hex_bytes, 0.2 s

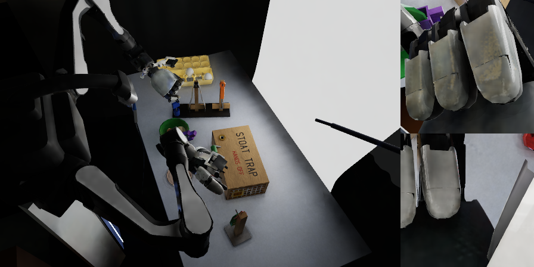R 65 847 422, 41 41 -81, -21 -82 -53, 70, tips 31 120 71, 34 25 78, 22 72 5, 35 72 -11, 51 70 -24. L -108 885 870, 0 100 0, 60 0 -80, 28, tips 37 -99 72, 37 -44 73, 19 -71 12, 34 -70 -2, 41 -78 -26. Camera 1023, 0 80 60, 100 0 0

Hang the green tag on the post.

done
